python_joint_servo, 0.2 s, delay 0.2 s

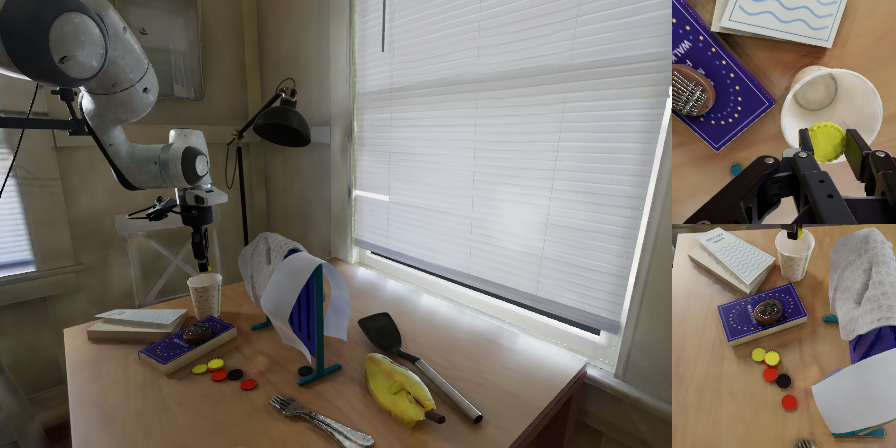R joints 11 39 26 -97 -24 131 79, 574 369 153, 3 1 -100, 52 86 2, 30. Camera 192 -506 481, 69 69 -24, 71 -71 -1
arm.servo_j([0.185, 0.680, 0.449, -1.689, -0.415, 2.295, 1.373])
arm.gripper.move(0.030)

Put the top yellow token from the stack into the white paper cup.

arm.servo_j([0.215, 0.738, 0.439, -1.615, -0.409, 2.252, 1.380])
arm.gripper.move(0.000)
